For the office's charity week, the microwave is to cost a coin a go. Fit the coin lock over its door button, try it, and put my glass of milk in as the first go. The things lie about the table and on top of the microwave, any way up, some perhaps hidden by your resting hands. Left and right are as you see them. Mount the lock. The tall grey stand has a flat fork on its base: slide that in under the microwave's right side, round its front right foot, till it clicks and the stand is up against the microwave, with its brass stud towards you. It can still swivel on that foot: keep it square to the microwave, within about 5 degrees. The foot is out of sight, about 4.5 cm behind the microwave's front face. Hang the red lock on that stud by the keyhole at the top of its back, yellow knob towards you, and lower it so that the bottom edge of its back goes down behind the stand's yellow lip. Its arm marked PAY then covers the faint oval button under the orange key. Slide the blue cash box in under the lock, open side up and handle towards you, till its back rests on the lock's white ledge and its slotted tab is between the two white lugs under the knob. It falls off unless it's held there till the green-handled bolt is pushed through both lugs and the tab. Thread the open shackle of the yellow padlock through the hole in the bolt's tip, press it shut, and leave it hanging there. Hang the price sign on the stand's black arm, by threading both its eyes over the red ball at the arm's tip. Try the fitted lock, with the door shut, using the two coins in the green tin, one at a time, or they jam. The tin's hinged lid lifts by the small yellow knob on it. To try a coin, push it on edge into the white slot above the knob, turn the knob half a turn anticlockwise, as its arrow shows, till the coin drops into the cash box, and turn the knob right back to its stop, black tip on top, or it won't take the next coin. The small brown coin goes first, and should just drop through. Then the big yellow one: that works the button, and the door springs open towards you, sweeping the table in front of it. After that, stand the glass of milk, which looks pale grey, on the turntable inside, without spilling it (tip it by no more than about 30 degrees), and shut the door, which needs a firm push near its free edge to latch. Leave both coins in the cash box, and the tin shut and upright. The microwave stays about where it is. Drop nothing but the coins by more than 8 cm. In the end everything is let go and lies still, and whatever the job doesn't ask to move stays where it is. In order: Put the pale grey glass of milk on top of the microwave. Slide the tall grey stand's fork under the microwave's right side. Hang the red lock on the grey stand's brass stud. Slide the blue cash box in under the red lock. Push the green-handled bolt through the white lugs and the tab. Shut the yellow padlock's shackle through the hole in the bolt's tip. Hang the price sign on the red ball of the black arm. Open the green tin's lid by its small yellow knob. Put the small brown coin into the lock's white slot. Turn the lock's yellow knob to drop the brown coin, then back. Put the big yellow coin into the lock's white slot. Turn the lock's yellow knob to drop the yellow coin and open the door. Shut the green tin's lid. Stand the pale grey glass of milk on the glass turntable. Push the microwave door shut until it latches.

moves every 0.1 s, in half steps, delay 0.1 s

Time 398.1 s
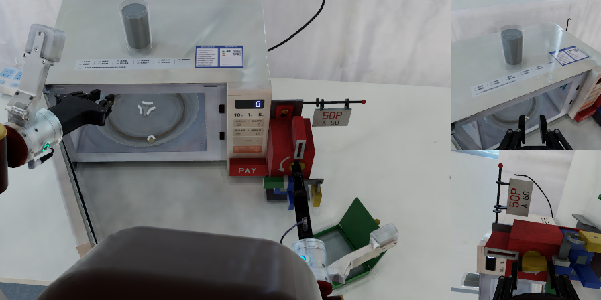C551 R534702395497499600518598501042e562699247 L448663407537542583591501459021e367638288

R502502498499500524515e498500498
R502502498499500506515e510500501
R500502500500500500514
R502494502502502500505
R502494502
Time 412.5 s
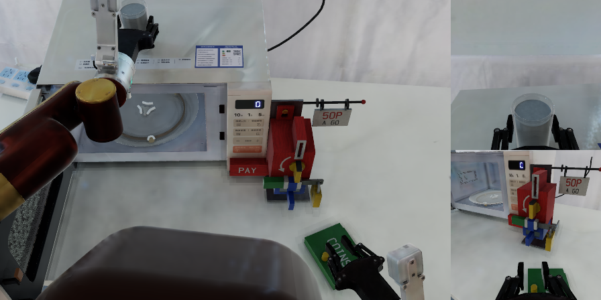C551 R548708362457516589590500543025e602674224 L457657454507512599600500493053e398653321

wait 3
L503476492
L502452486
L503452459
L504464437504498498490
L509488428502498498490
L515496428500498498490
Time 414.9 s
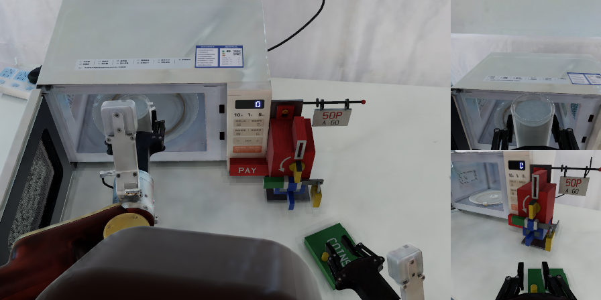C551 R548708362457516589590500543025e602674224 L462669400489511599599501511053e391670303

L506578481498490498490
L502572484498488498490
L506570483498488500490e545558454
L506572481498488498490
L502572482500490500490
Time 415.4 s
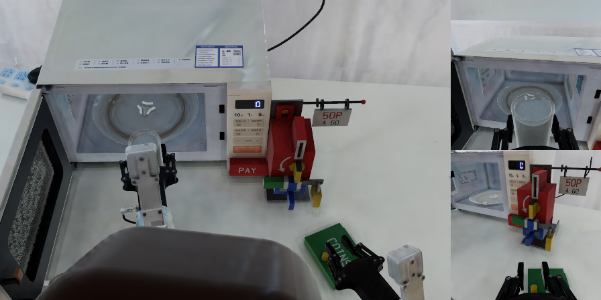C551 R548708362457516589590500543025e602674224 L464687395480512597598500520053e402685294

L499560506500490500490
L499550524498492500490e547534474
L500530530502494500490e549532470
L491528523500492498490
L491514523
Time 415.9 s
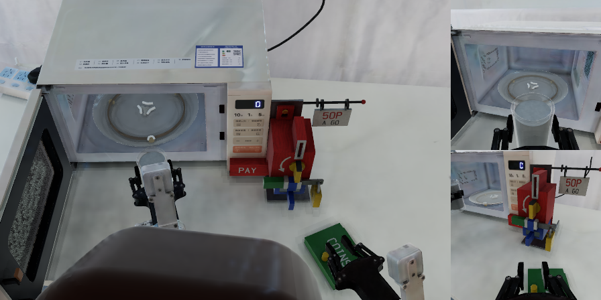C551 R548708362457516589590500543025e602674224 L465700398474512596596501526053e412693288

L495496525e526514485
L495490525e529518476
L490500517
L490500515
L496492517
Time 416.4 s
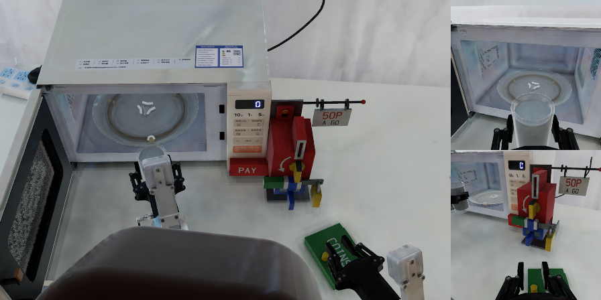C551 R548708362457516589590500543025e602674224 L464702403473513595596500528053e418696285

L498490518e526512485
L496492515e529514478
L491500505
L492498503
L498492502
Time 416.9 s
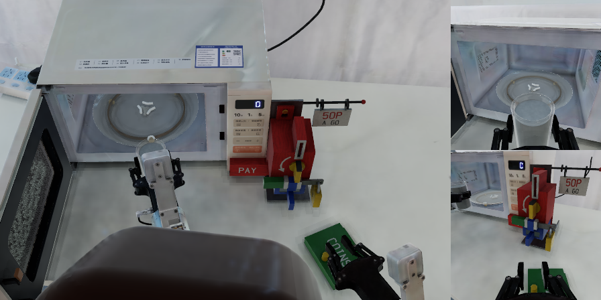C551 R548708362457516589590500543025e602674224 L464702405473513595596500528053e421697283

L498492502
L498492502
L498492502
L498492502
L498494500
L500494500
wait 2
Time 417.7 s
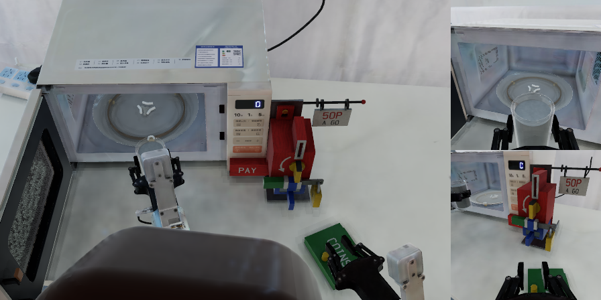C551 R548708362457516589590500543025e602674224 L464702405472512595596500528053e422697284

hold
L497500527
L495502553
L489502570
L489504574e533492538
L492502551e527496525
L488502550
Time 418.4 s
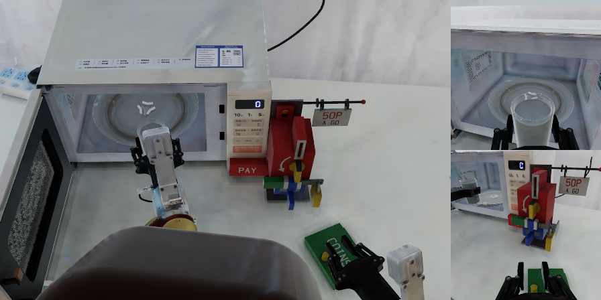C551 R548708362457516589590500543025e602674224 L463702418473512596596500527053e426696290

L490504564500498500490
L490500550
L492500551
L494506563
L492502551
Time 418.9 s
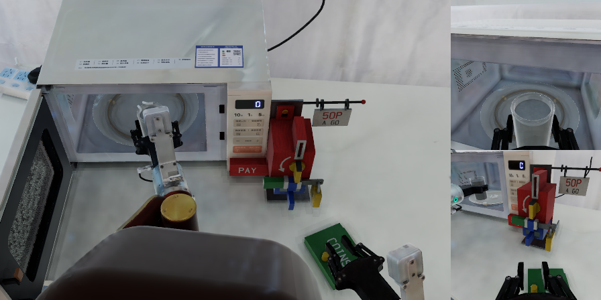C551 R548708362457516589590500543025e602674224 L462703432472512595596501528053e431692298

L490502548500496500490
L492506549
L492500551e512468545
L494500529e500478530
L497504523
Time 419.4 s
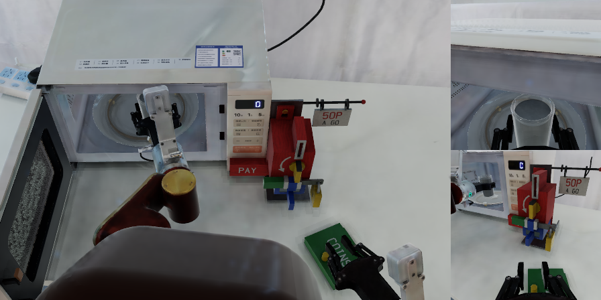C551 R548708362457516589590500543025e602674224 L460703444471512595596500529053e436686308

L495514521
L495514523
L496512517
L497512510
L495516507
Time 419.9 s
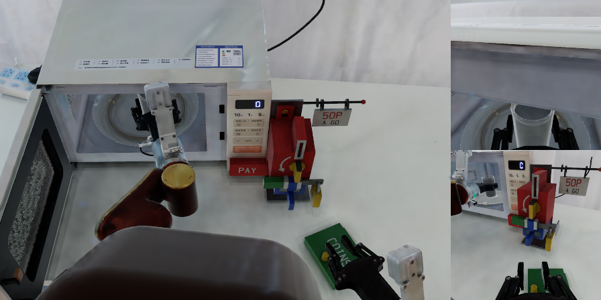C551 R548708362457516589590500543025e602674224 L460706448471511595596501529053e438683311

L497512506e498488514
L497512504e496488513
L497508504
L496508502500498498518
L500504500500500498518
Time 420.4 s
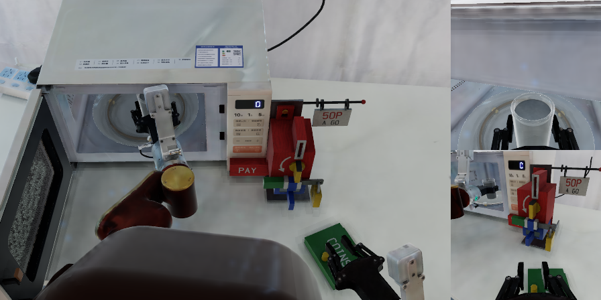C551 R548708362457516589590500543025e602674224 L459708449471511595596501529053e438682313

L500506500498500498516
L496510499498500498505
L496512499
L496510499
L496510499
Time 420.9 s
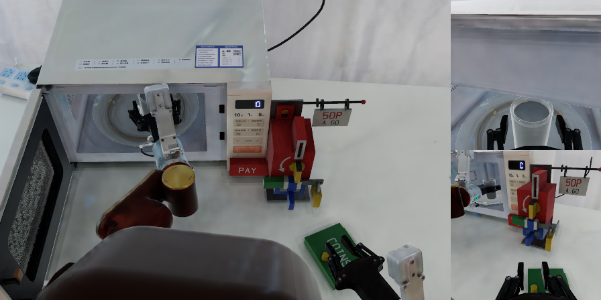C551 R548708362457516589590500543025e602674224 L460708449471511595596500529070e438682313

L494512497
L494512497
L496512499
L496512499
L496512499
L496510499
L496510499
L496510499
L496510499
L496510499
L498508498
L498506498
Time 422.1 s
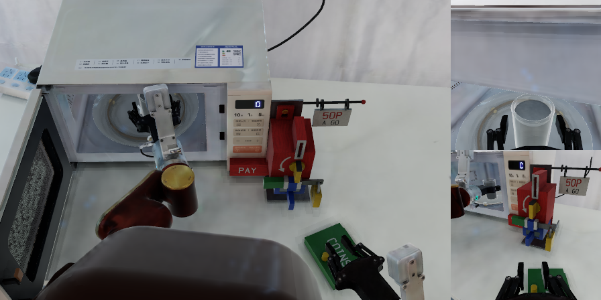C551 R548708362457516589590500543025e602674224 L459708449471512595596500529070e438682313

hold
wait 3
L507498475
L514492450
L524488436
L528480432
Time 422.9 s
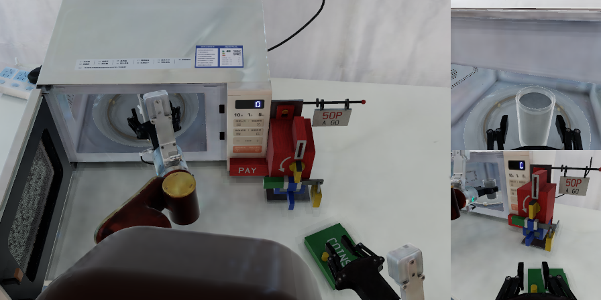C551 R548708362457516589590500543025e602674224 L460708443470513595595500530070e435685310

L519484459
L519484459
L517476445
L528476432
L516458423500504502500
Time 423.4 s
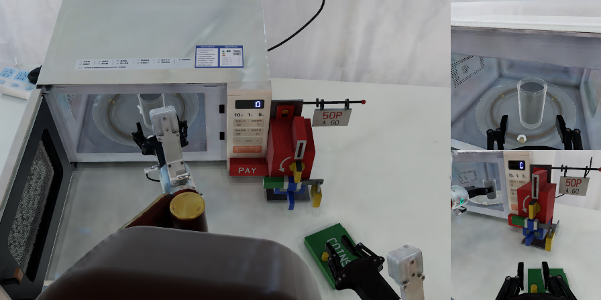C551 R548708362457516589590500543025e602674224 L465704429471513595595500530070e429690301

L503442413498506502500
L464424440496510501480
L438420470494514499480e426500461
L410408491496512499460e425490467
L414414491494512497461
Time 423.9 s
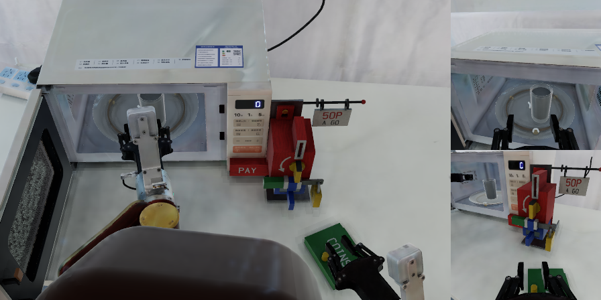C551 R548708362457516589590500543025e602674224 L458689416479517596598503521048e414692292

L408410494496512501460
L413410495496514501476
L408414492494514501491
L404416488494514501500
L411434485494514501500
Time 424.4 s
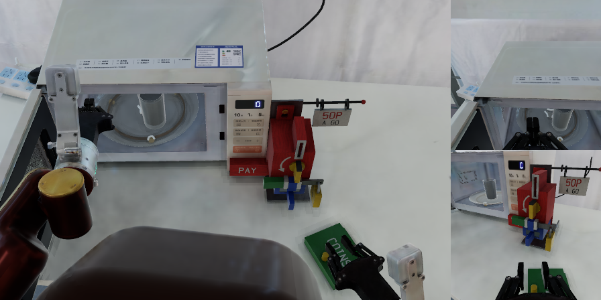C551 R548708362457516589590500543025e602674224 L436670414493525597600503507000e394683287

L423454484492514503500
L429466483492514503500
L450474490496508501500e469474476
L450486484494510501500e467470466
L442496475490518501500
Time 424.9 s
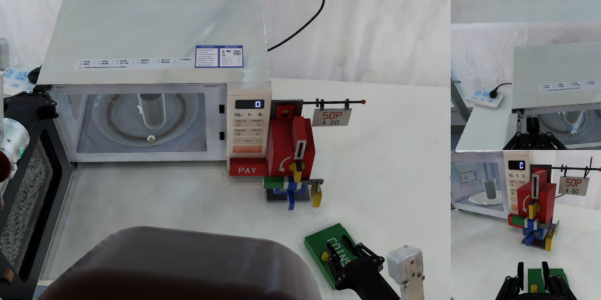C551 R548708362457516589590500543025e602674224 L421661410505531595600503493000e379671279

L418490474488516503500
L445498483492510503500
L453514478492510501500
L451532466490516501500
L431536464488514503500
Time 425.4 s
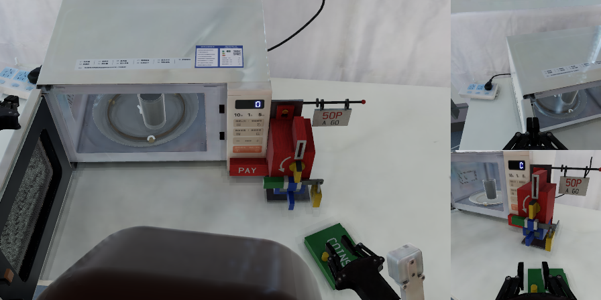C551 R548708362457516589590500543025e602674224 L410662403520539590597502477000e370661268

L453526478492508503500
L461530477494508503500
L466542468492514503500
L451554464490512501500
L465534476494506501500
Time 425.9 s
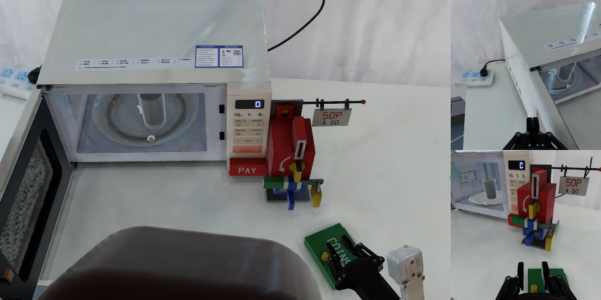C551 R548708362457516589590500543025e602674224 L400671395531546583593501464000e369658259

L483530478494504503500
L500530470494510503500
L519524473496506501500
L534508482
L553500487
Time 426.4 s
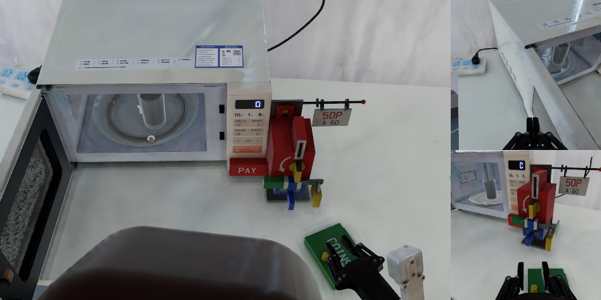C551 R548708362457516589590500543025e602674224 L399678389536550579591500459000e369657254

L557500491
L558498495
L560500494
L558500499
L561498502
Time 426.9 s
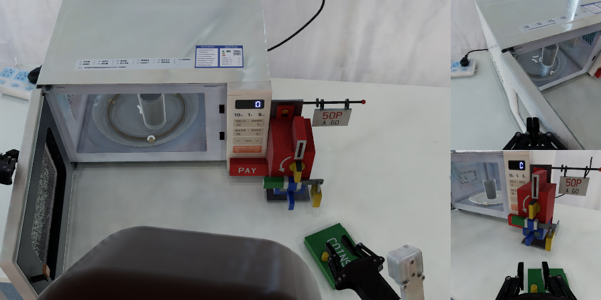C551 R548708362457516589590500543025e602674224 L413678388535550579591500460000e370661255

L559498507
L558498509
L558498509
L556498509502500500500
L563500506504496499500
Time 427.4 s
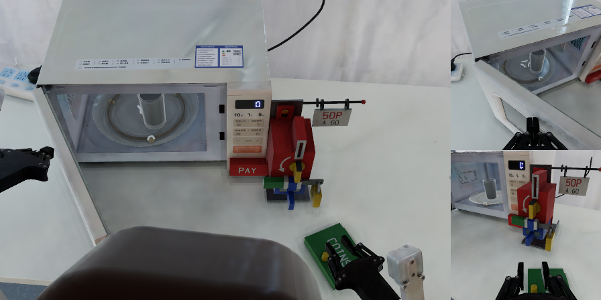C551 R548708362457516589590500543025e602674224 L426678390535550580592500460000e371663261

L573502501504494499500
L584504495504496498500
L582502496506496497500
L560502494504496498500
L556502499504498498500
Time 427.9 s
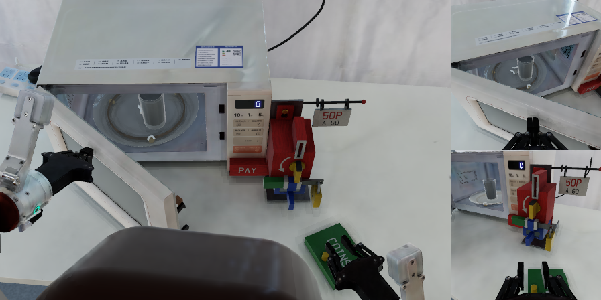C551 R548708362457516589590500543025e602674224 L443680390530546583594500466000e377672268

L563504506506496499500
L555504503
L559502505504498498500
L560502511506494499500
L555506505e532522526
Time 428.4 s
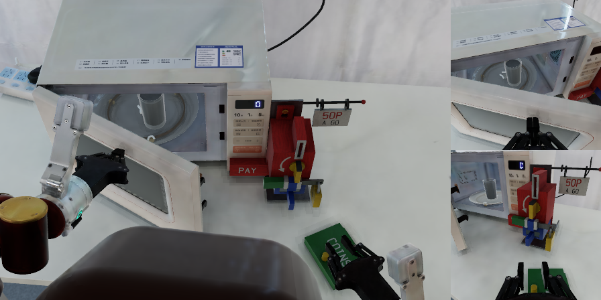C551 R548708362457516589590500543025e602674224 L456681391528543586595500469000e386680275

L552508514506500499500
L556508525508500499500
L549510518
L545508522504500499500
L552510530506498499500
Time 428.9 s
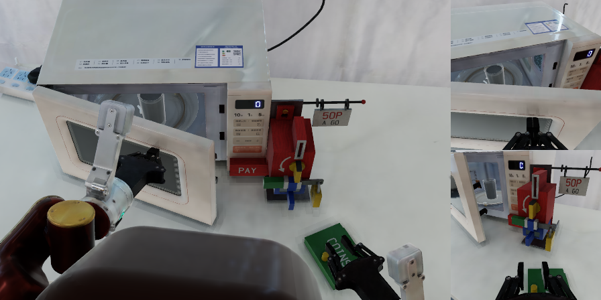C551 R548708362457516589590500543025e602674224 L470684395528540587595500469000e394686282

L545510520504500499500
L540510529506502499500
L546512543508502499500
L540514531
L535512536504500501500
